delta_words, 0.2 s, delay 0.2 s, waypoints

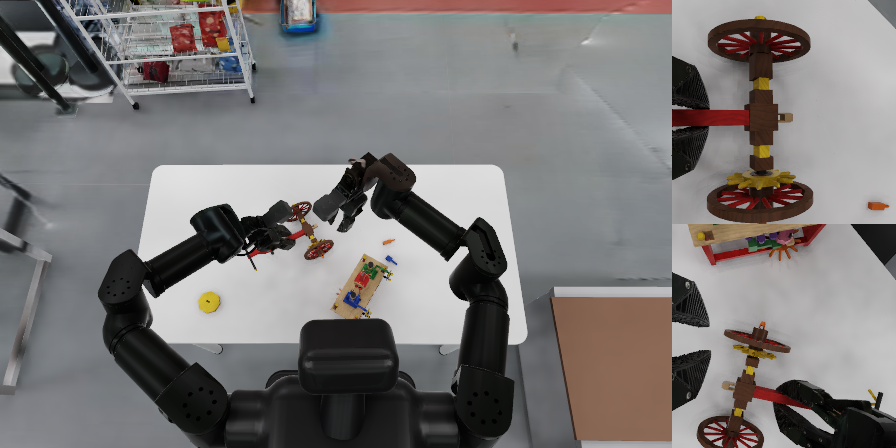R -13 1168 467, -25 96 -16, -70 -7 71, 22. L -152 1291 472, 43 87 25, 48 1 -88, 14. Camera 1346, -1 93 37, 100 1 0

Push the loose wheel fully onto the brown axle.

R right 4 down 18 away 1 tipnear 6 cw 13 tipleft 1 close 1 L right 0 tipaway 0 close 14
